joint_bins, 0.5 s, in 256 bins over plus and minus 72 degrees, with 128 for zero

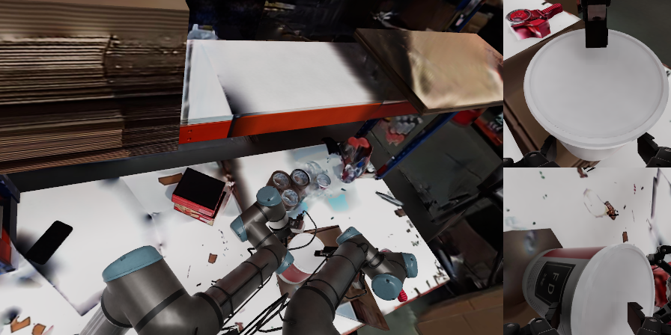R joints -160 -99 -102 -89 125 -31, 174 -600 215, 45 46 -77, 55 54 64, 75. L joints 21 -58 82 -131 -122 -119, 259 -519 182, -41 -41 -82, -71 71 0, 88. Camera 46 17 1204, 46 -40 -79, -36 -90 25

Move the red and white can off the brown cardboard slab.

129 129 127 129 128 129 219 128 128 128 128 128 128 255
